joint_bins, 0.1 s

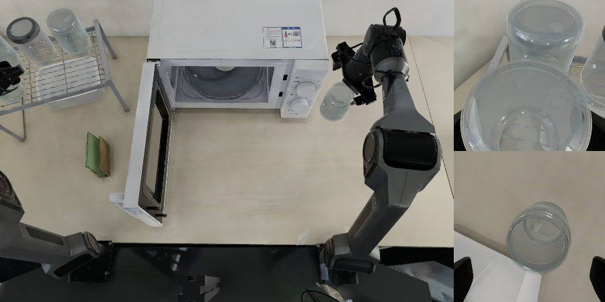R joints -9 111 -94 2 65 60, 434 -350 155, 20 -3 -98, -91 -38 -18, 99. L joints 30 95 -65 -5 9 5, 414 545 227, 71 42 -56, 51 -86 0, 75. Camera -47 -48 866, 38 2 -93, 1 -100 -2

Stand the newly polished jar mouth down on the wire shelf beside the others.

128 128 128 128 128 128 255 128 128 128 130 128 126 87
